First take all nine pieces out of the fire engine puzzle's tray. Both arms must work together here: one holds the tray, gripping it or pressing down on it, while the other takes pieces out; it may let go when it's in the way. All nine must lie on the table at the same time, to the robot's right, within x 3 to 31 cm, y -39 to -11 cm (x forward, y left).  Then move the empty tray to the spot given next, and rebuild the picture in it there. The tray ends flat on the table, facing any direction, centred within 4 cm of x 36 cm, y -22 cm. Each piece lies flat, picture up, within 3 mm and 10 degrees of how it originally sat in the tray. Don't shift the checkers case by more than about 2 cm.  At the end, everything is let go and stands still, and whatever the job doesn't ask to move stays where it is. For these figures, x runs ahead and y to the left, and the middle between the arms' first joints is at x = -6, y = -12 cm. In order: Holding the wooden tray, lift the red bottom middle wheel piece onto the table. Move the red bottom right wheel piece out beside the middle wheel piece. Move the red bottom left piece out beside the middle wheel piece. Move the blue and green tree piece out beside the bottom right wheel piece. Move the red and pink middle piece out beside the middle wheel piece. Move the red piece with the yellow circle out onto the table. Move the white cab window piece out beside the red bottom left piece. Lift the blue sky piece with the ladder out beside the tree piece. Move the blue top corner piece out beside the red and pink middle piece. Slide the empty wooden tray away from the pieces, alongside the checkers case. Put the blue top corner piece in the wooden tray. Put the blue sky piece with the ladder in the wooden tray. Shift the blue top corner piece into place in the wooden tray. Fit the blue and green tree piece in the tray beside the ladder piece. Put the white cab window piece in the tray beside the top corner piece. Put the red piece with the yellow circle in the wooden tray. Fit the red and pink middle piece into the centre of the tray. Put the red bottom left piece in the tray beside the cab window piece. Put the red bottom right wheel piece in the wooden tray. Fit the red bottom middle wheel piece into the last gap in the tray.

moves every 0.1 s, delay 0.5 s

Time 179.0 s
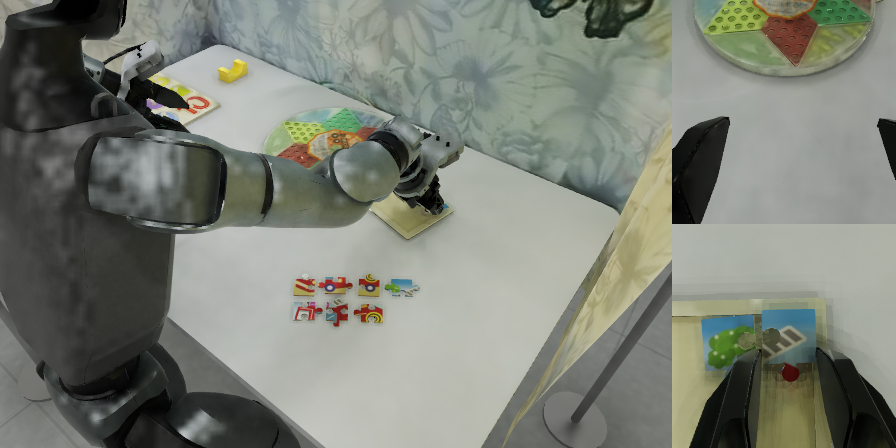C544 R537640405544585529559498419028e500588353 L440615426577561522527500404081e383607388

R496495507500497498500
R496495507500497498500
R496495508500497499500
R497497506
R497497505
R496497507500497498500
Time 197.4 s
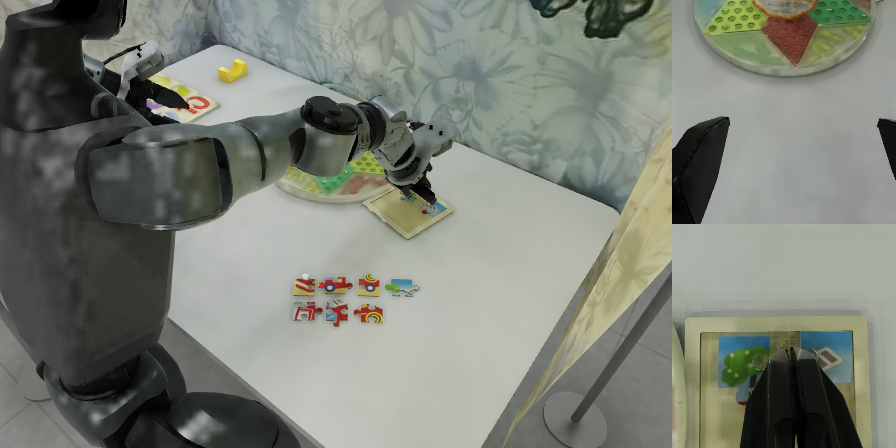C544 R535639411544584531560498420000e495582363 L440615426577561522527500404081e383607388

R501502498
R501502497
R501502497
R500502499e497502500
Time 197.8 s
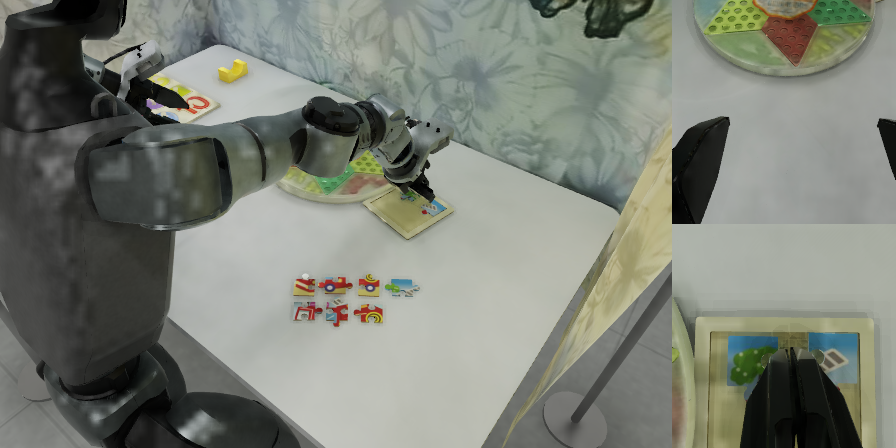C544 R534639413544584532562498421000e495582363 L440615426577561522527500404081e383607388

R500503498e496502501
R502502497
R501501500
hold
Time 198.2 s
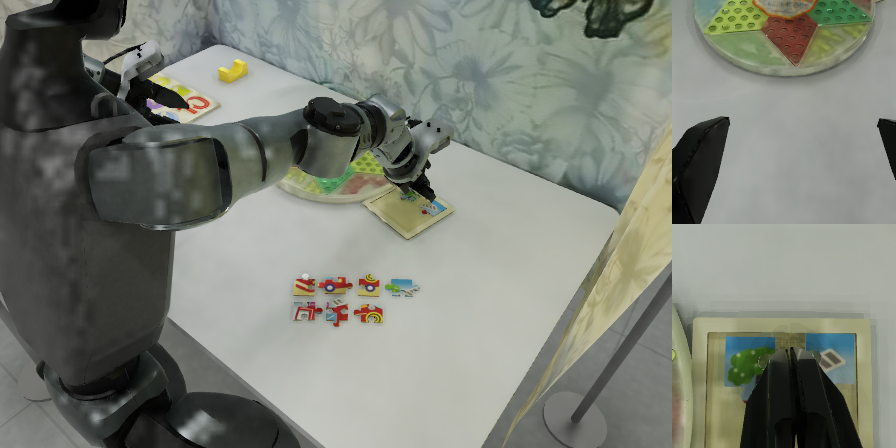C544 R535638412544584532562497421000e496582362 L440615426577561522527500404081e383607388

hold
hold
hold
hold
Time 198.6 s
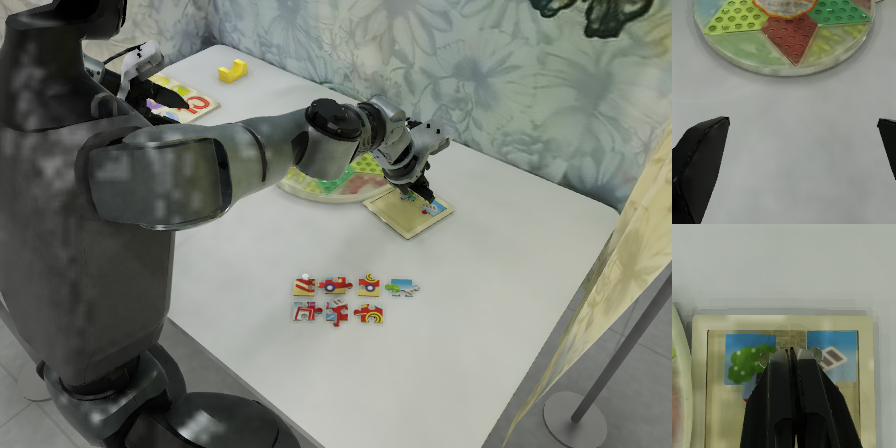C544 R534639412543584531561498421000e495582362 L440615426577561522527500404081e383607388

hold
R500501500502500497500e513509483
R499504499503500495500e516514476
R494505502504499498500
